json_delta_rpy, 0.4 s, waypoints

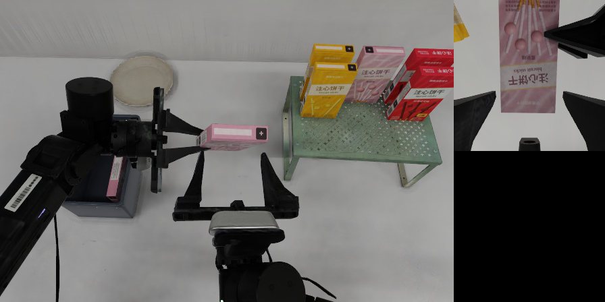R 278 -4 363, 98 8 17, -12 97 21, 88. L 337 45 315, 12 -97 -21, -91 -2 -41, 17. Camera 62 -6 784, 48 3 -88, 4 -100 -1

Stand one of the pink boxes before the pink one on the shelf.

{"right": {"position": {"x": 33.3, "y": 0.8, "z": 9.1}, "rotation": {"roll": 0.7, "pitch": 0.5, "yaw": 0.5}}, "left": {"grip": 0.11}}
